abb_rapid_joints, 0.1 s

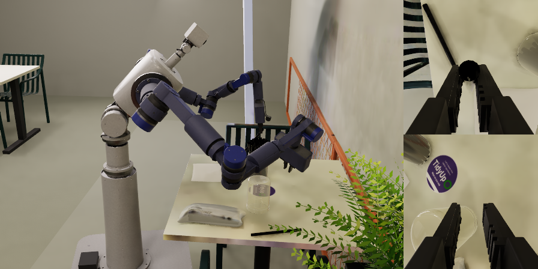R joints 5 40 50 -94 89 86 -5, 655 -323 202, 9 51 -86, 61 -70 -35, 16. L joints -20 95 -38 -76 -45 114 -46, 668 155 191, 11 -1 -99, -22 -97 -2, 10. Base. Camera 122 -1830 912, 12 93 -34, 99 -12 0
T_ROB_R: MoveAbsJ [5.2,39.8,50.1,-94.2,89.1,86.4,-4.7], vmax, fine, tool0;
T_ROB_R: g_MoveTo 16.2;
T_ROB_L: MoveAbsJ [-20.4,94.8,-38.4,-76.1,-44.8,114.4,-46.0], vmax, fine, tool0;
T_ROB_L: g_MoveTo 9.6;
Set_base [0.0,0.0,0.0];

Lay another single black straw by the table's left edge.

T_ROB_R: g_MoveTo 17.3;
T_ROB_L: MoveAbsJ [-20.4,95.4,-37.3,-65.6,-45.0,107.6,-46.2], vmax, fine, tool0;
T_ROB_L: g_MoveTo 7.5;
